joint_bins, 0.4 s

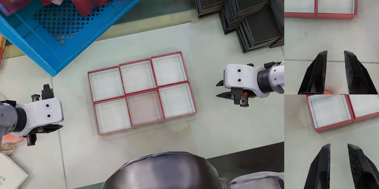R joints 1 -72 -9 -19 24 26 72, 209 -201 101, 16 58 -80, 96 -27 0, 21. L joints -46 97 -46 -17 -35 15 -67, 215 190 109, 0 -44 -90, -100 -1 1, 22. Camera 105 16 708, 22 -5 -98, -21 -98 0

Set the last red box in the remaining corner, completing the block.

128 128 124 140 128 123 133 69 128 128 128 128 128 128 128 68
